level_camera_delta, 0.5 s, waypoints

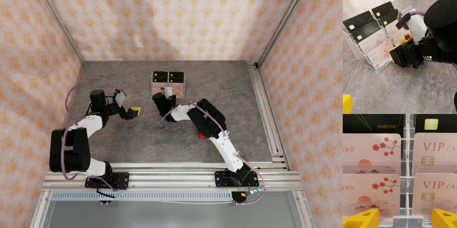R -27 914 637, 4 44 90, 100 -1 -4, 47. L -194 795 510, 76 36 55, 59 -2 -81, 92. Camera 943, 0 87 49, 100 0 0

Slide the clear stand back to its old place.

R500500500500500500462 L500500500500500500501
